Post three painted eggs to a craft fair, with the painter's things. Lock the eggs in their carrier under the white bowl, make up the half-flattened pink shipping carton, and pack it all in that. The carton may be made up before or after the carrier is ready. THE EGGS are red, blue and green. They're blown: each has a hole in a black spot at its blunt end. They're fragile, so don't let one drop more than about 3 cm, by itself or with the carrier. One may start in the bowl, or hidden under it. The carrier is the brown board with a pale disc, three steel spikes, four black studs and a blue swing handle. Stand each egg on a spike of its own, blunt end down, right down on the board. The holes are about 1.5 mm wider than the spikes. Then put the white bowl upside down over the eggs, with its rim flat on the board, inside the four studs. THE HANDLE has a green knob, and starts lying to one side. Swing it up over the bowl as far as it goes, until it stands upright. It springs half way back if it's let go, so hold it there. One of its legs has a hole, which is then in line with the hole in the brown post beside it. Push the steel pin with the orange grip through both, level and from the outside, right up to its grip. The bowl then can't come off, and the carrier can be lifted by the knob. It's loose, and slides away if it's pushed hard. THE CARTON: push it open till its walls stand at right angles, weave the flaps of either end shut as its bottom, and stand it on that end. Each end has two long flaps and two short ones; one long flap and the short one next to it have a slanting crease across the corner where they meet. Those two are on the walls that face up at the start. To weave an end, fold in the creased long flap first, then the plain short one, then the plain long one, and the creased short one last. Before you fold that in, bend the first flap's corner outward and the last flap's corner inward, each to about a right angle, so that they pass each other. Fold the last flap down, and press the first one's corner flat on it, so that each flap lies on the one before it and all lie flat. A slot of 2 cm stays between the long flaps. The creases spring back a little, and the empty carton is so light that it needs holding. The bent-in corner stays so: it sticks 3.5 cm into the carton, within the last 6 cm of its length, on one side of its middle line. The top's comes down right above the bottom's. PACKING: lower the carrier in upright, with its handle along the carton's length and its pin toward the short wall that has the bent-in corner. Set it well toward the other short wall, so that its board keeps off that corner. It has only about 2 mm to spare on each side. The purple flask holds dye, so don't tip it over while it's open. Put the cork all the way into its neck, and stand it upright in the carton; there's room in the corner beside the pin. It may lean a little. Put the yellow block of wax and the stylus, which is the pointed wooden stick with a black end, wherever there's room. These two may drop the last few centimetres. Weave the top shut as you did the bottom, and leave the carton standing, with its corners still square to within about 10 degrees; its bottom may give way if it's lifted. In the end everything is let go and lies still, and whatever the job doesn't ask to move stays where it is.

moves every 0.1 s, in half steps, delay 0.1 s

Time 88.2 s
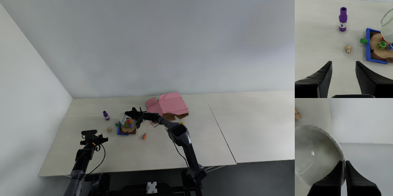C551 R459702374403512520489401506005 L419704330494570572599499510040

R487482484513486505496
R489480485513488505496
R489480485513488505496
R490478487511490505496
